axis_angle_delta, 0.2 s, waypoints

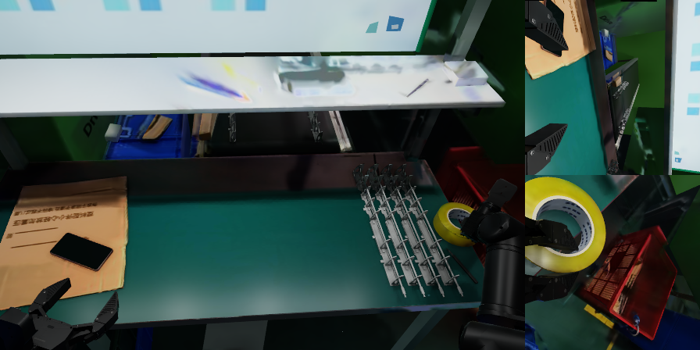R 610 -677 32, 45 -46 -77, -71 -71 0, 35. L 376 340 168, 93 -26 -27, -27 -96 -3, 108. Camera -16 10 911, 70 -4 -72, -2 -100 3

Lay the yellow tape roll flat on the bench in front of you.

right position: -0.3 0.0 2.7; rotation: -0.15 0.97 -0.18 0.1; gripper: 0.0
left position: 0.6 0.5 -0.3; rotation: -0.34 0.66 0.67 3.7; gripper: 9.6
